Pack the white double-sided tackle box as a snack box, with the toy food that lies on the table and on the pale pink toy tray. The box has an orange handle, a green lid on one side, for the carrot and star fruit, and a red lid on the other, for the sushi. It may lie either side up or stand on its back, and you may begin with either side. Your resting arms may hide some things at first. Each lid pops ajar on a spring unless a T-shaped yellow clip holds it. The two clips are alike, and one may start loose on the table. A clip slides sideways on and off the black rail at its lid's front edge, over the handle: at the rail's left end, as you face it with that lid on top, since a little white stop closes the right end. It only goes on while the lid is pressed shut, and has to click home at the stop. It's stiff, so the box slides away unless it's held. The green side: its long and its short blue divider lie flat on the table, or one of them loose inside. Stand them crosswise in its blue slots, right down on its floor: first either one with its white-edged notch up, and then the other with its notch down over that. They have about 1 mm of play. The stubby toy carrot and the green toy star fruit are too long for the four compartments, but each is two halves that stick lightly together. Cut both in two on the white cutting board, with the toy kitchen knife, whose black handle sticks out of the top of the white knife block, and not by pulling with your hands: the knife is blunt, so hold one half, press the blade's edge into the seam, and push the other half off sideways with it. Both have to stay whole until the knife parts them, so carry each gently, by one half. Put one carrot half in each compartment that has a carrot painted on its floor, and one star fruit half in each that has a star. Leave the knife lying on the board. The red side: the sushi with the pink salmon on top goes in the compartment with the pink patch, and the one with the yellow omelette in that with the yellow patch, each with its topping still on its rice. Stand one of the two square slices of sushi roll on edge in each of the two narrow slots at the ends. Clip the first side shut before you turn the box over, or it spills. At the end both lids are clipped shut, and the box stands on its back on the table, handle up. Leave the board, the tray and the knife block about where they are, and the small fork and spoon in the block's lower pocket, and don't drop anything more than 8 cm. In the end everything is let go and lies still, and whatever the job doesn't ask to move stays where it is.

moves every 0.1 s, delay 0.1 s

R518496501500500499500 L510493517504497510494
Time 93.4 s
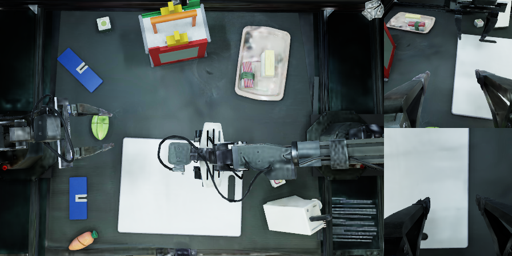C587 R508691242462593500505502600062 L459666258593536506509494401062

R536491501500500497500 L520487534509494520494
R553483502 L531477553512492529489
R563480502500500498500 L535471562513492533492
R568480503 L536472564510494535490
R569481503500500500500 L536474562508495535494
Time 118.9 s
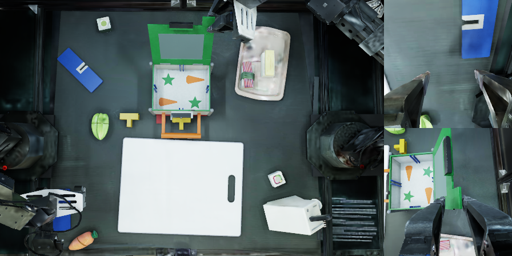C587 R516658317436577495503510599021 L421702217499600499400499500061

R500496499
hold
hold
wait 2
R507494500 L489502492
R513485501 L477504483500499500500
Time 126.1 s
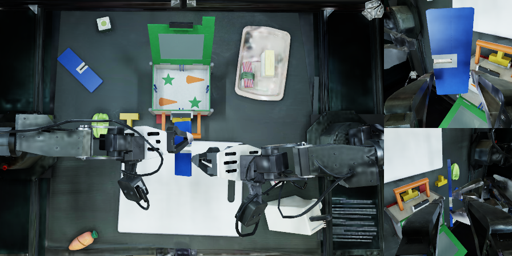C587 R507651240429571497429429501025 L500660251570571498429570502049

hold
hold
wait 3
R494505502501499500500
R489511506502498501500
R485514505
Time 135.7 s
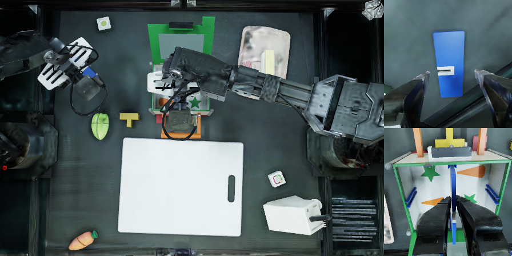C587 R499687283500600493400500503005 L427702302500600500428500431061

R500509500
R500509501
R500509500
R500510500
R500510500
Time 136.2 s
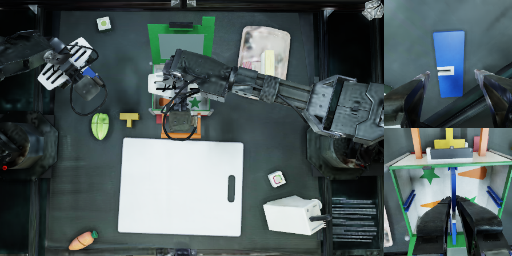C587 R499689283499600493400499503004 L427702302500600500428500431061

R500512501
R500512501
R500513501
R500515501
R500516501
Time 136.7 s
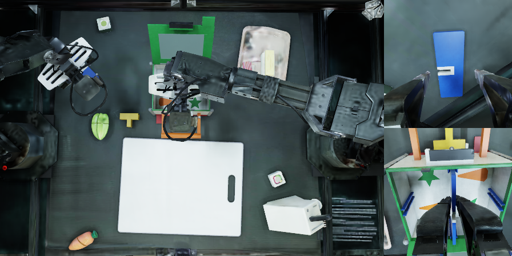C587 R499691283498600494400499503004 L427702302500600500428500431061

R501516501
R500516501
R500517501
R500516502
R501514501
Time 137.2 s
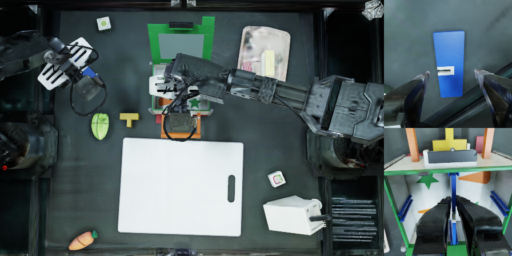C587 R499694283498600494400499504004 L427702302500600500428500431061

R501510501
R501509501
R500500500500500500496
R500500500
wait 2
R500501500500500500516 L500513500
R500500500500500500516 L500525500
R500500500500500500513 L500529500
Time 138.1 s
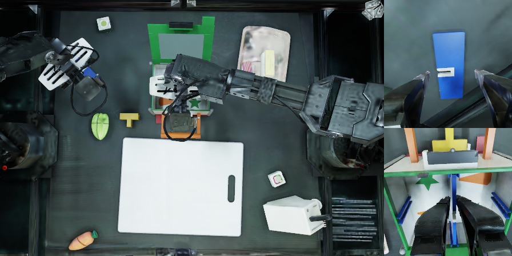C587 R499695283498600494400498504012 L427705302500600500428500431061

L500527500
L500521500
L499516500
R500489499 L499509499
R500477500 L499504500
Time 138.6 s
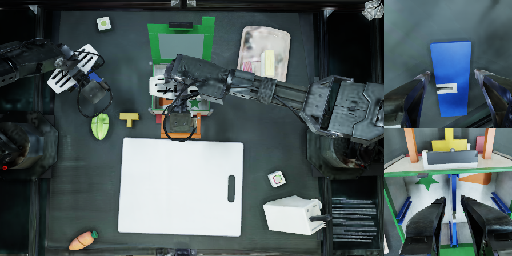C587 R499695283498600494400499504020 L427714302500600500427500431061

R499468500 L499504499
R497462501 L499503500
R497472501 L499503500
R497483501 L499503500
R497491501 L499503500
